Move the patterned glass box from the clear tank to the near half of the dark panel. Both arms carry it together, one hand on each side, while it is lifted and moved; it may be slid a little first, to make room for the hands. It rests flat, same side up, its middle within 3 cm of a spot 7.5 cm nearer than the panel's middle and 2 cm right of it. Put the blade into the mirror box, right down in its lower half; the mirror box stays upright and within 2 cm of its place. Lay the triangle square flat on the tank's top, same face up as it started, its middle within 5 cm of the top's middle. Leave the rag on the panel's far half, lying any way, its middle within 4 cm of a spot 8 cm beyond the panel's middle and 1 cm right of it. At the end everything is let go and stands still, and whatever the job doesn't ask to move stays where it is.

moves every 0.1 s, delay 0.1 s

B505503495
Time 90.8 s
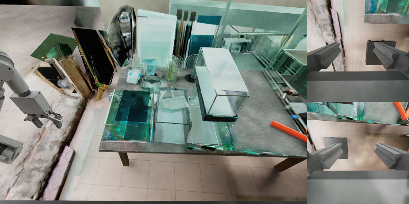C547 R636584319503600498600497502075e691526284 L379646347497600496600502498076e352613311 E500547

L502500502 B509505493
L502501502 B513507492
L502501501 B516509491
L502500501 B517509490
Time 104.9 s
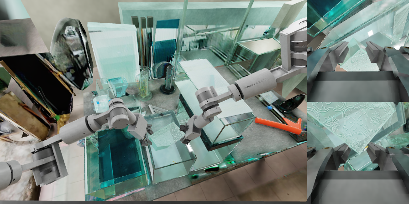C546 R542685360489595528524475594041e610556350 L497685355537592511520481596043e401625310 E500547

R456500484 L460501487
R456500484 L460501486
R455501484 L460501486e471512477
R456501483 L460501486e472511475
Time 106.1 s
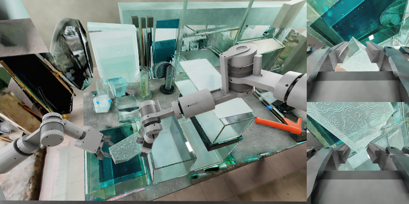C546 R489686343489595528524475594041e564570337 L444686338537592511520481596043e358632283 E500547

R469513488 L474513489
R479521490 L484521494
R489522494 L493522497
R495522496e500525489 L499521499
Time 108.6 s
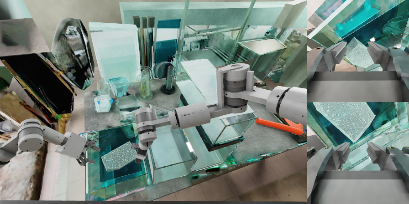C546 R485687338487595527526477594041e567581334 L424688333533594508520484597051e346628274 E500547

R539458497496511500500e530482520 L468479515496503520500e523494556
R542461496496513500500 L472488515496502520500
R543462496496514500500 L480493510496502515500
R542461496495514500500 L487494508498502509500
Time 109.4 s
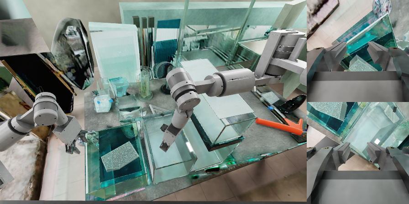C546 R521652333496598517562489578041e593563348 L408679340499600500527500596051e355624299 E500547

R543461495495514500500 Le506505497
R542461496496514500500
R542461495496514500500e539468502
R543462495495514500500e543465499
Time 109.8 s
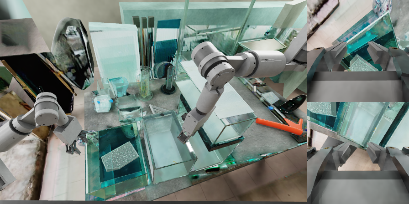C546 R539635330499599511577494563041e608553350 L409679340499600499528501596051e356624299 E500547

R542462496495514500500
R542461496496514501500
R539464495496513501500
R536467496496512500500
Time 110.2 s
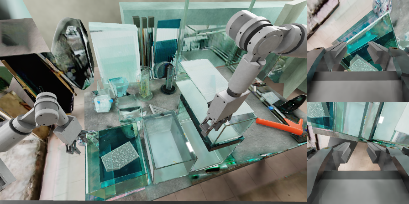C546 R557619328500600504589499546041e626540348 L409679340499600499528501596051e357625299 E500547

R526476497497509500500e530476488 Le505504497
R518484498498506500500e522480490 Le506504497
R509492499
R502498500
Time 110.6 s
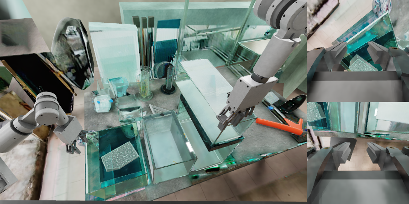C546 R567609327500600500594500535041e638532344 L409679340499600499528501596051e358625299 E500547

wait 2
B505497495
B509494490
B512491486
B515488484
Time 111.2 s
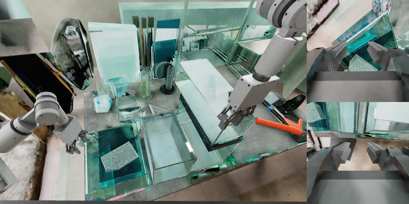C546 R568609327500600500594500534041e640532344 L409679341499600499528501596051e359625299 E500547

B515487482
B516487482
B516487482
B516487482
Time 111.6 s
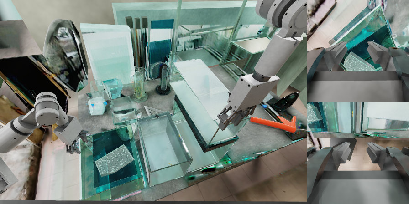C547 R568612329500600500594500534041e640535345 L410682342499600499528501596051e359629300 E500547

B516487482
B515488481
B515488481
B515488481
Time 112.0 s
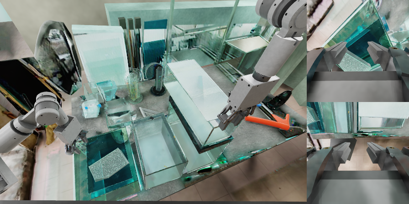C547 R572608328500600500594500533041e643531344 L413678343499600499529501596051e362625301 E500547

B515487481
B516487482
B516487482
B516487482
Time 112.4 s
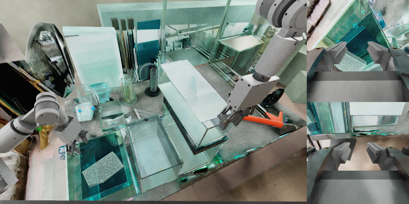C547 R571610323500600500594500534041e643533340 L413680337499600499528501596051e362626296 E500547

B516488482
B516488481
B515488481
B515487481
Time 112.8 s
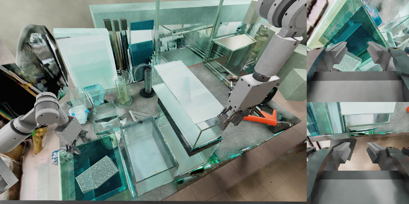C548 R567614325500600500594500533041e639537341 L409685339499600499529501596051e357631298 E500547

B515487481
B516487482
B516487482
B516488482
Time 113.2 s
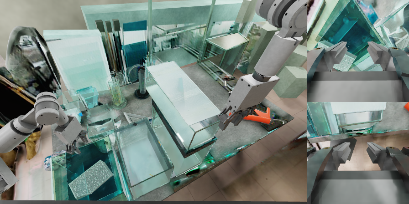C547 R568612321500600500594500534041e640535337 L410682334499600499528501596051e359629293 E500547

B516488482
B515488481
B515488481
B515487481
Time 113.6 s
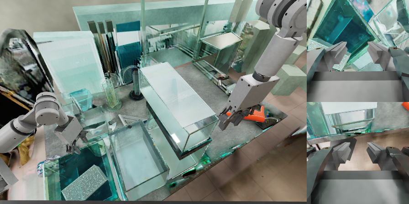C547 R569609323500600500594500534041e641532340 L411680337499600499528501596051e360626296 E500547

B516487481
B516487482
B516488482
B516488482
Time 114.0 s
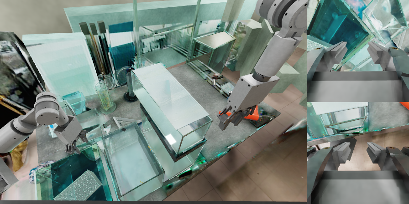C547 R563612323500600500594500534041e635535340 L405682336499600499528501596051e354628295 E500547

B516488482
B516488481
B516487481
B515487481
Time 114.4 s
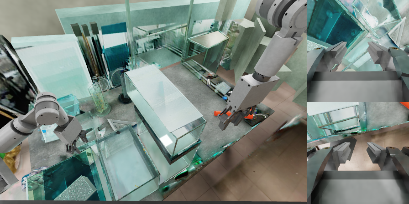C547 R568610325500600500594500534041e639533341 L409680339499600499528501596051e358627297 E500547

B515487482
B515488482
B516488482
B516488482
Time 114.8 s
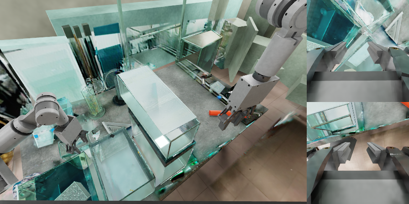C547 R566610324500600500594500534041e637533340 L407680337499600499528501596051e356627296 E500547

B516488481
B516488481
B516488481
B515488481
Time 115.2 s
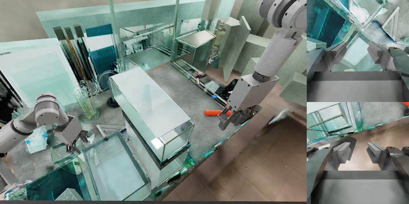C547 R567607323500600500594500534041e638530340 L408677336499600499528501596051e357623295 E500547

B515488482
B515488482
B516488482
B516488481
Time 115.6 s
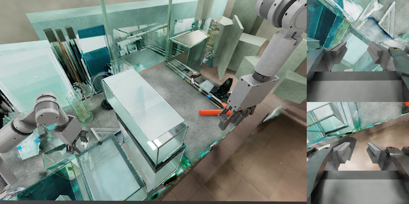C547 R569611324500600500594500533041e641534339 L410682339499600499529501596051e359628298 E500547

B516488481
B516487481
B516487481
B516488482
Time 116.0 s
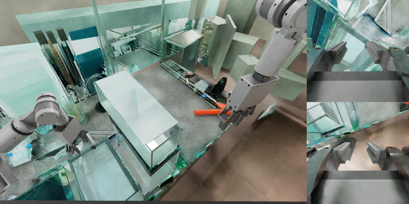C547 R566610327500600500594500534041e638533344 L408680340499600499528501596051e357626298 E500547

B516488482
B512491487
B508494491
B504497495
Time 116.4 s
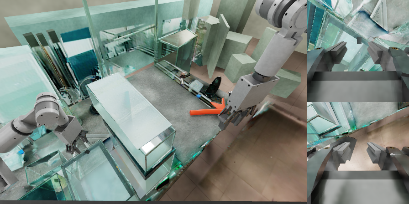C547 R566610324500600500594500533041e637533340 L407680338499600499529501596051e356627296 E500547

hold
hold
hold
hold
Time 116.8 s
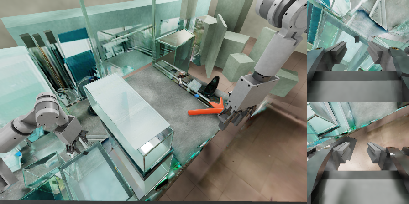C548 R567613322500600500594500534041e639536338 L409683335499600499528501596051e358630293 E500547

hold
L500511500500499500495
L500522500501499500495
L499531499501498500500
L498537498
L499528499
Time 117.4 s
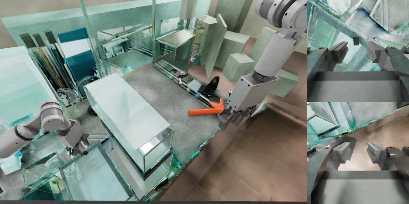C548 R567613322500600500594500534041e639536338 L408693335500600500525500597046e356631289 E500547

L500517500
L500508500e504504495
L499502499e504503497
hold
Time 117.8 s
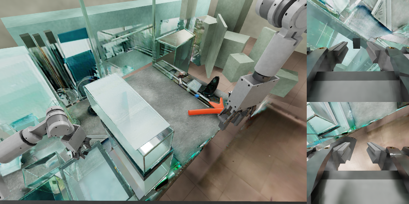C548 R567613322500600500594500534041e639536338 L408700335500600500526500597046e356632285 E500547

hold
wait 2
L500501501500500500495
L500502501500500500495
L500502500500500500495
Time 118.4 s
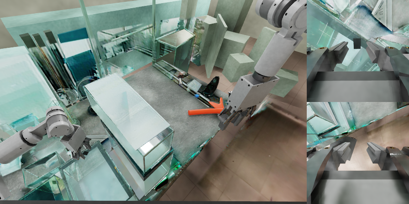C548 R567613322500600500594500534041e639536338 L408700335499600500526500597043e356633285 E500547

L500502500500500500495
L500501500500500500495
L500500500500500500495
L500500501500500500495
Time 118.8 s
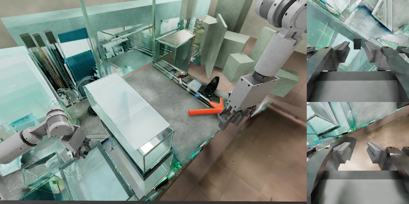C548 R567613322500600500594500534041e639536338 L408701335499600500526500597037e356633285 E500547

L500501501500500500495
L500501500500500500495
L500500500500500500495
L500500500500500500495
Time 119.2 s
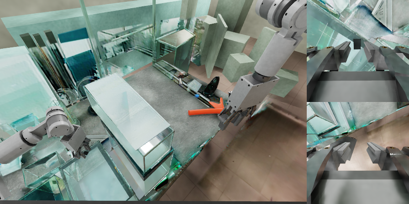C548 R567613322500600500594500534041e639536338 L408700335500600500526500597033e356633285 E500547

L501501500500500500495
L501500500500500500495
L500500500500499500495
L500500500500499500495
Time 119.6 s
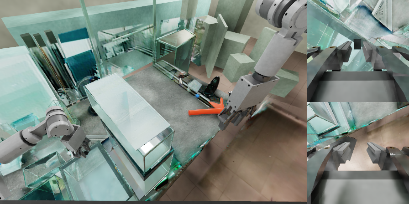C548 R567613322500600500594500534041e639536338 L408700335500600500526500597027e356633285 E500547

L500500501500500500495
L500500501500500500495
L500500500500500500495
L500501500500500500495
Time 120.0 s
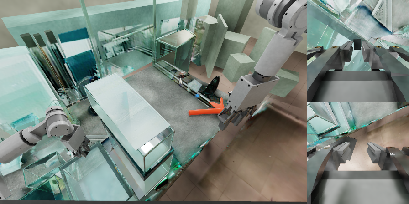C548 R567613322500600500594500534041e639536338 L408700335500600500525500597021e356633285 E500547

L500501500500500500495
L500500500500500500495
L501501498500500500495
L501500499500500500495
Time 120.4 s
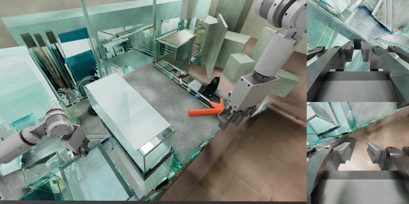C548 R567613322500600500594500534041e639536338 L408700335500600500525500597018e356633285 E500547

hold
L500500500500500500509
L500499500499500497500
L500498500498500493500
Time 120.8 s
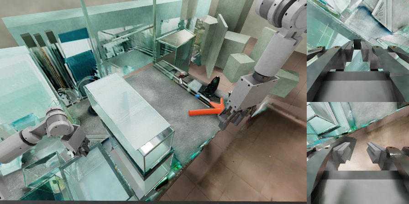C548 R567613322500600500594500534041e639536338 L408700335500600500525500597018e355632284 E500547

L500498500496500487500
L499498500495500483500
L498499500496499483500
L499500500496499483500
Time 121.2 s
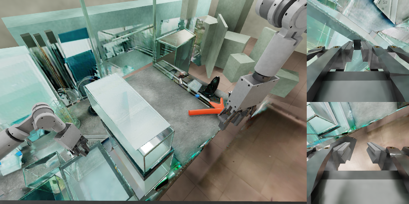C548 R567613322500600500594500534041e639536338 L408699335520598495526500597018e349631280 E500547

L499501499497500488500
L499501499498500493500
L499500500499500497500
hold
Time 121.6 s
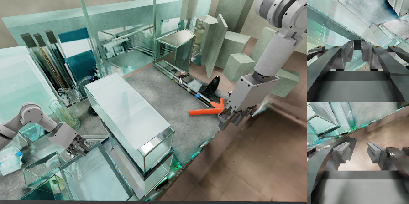C548 R567613322500600500594500534041e639536338 L408699336536593491525499597018e344629276 E500547

L501492500
L501484500
L487483499502505503500
L473485498503510505500
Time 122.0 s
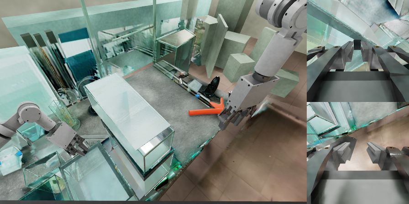C548 R567613322500600500594500534041e639536338 L406696334534593490527500596018e342628277 E500547

L462494495504513506500
L456502493505515508500
L454504491505515508500e481489488
L455504489505515508500e481489483
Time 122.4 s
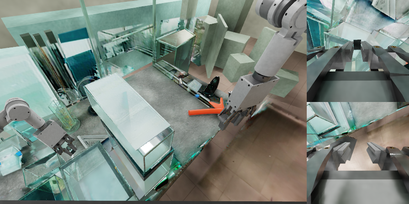C548 R567613322500600500594500534041e639536338 L391693333524597491547497588018e334622276 E500547

L456505485504514508500
L456504483504514507500
L458504480504514507500
L459504477504514508500
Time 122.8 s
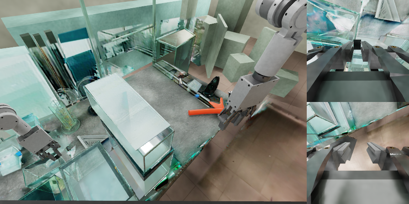C548 R567613322500600500594500534041e639536338 L372695326511599494566497575018e324616267 E500547

L461508476505513507500
L464512475504513507500
L478517482502508505500e497496475
L492521492e506507486
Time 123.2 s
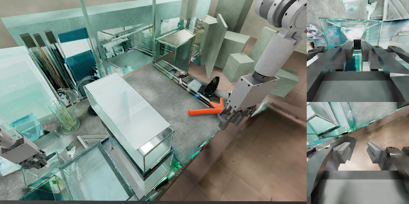C548 R567613322500600500594500534041e639536338 L356699317500600500579500561018e317609254 E500547

L499513497
L500503500
hold
hold
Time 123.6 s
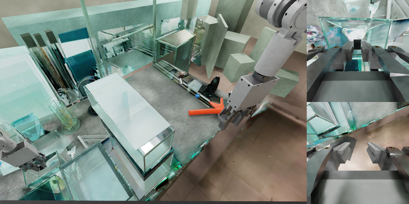C548 R567613322500600500594500534041e639536338 L355703317499600500580501561018e318610251 E500547

L500510499
L500521498
L501527497
L501530497500499500500
L501533499
